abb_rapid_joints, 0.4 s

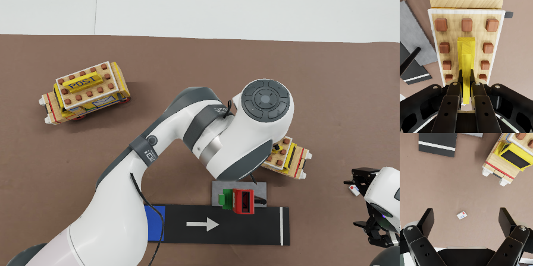R joints -31 -37 30 -132 18 99 -106, 386 -344 292, 0 0 -100, 99 15 0, 87. L joints -31 45 -30 -56 9 106 -120, 531 -179 193, -7 -25 -96, 94 -34 2, 11. Camera 450 10 878, 15 -2 -99, 0 -100 2
T_ROB_R: MoveAbsJ [-31.2,-37.4,30.1,-132.0,18.5,99.0,-106.4], vmax, fine, tool0;
T_ROB_R: g_MoveTo 86.8;
T_ROB_L: MoveAbsJ [-31.4,45.3,-29.5,-55.6,8.6,106.1,-120.0], vmax, fine, tool0;
T_ROB_L: g_MoveTo 10.6;

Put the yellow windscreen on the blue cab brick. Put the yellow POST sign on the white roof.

T_ROB_R: g_MoveTo 87.6;
T_ROB_L: MoveAbsJ [-31.4,45.6,-29.5,-54.8,8.9,105.7,-120.0], vmax, fine, tool0;
T_ROB_L: g_MoveTo 0.5;
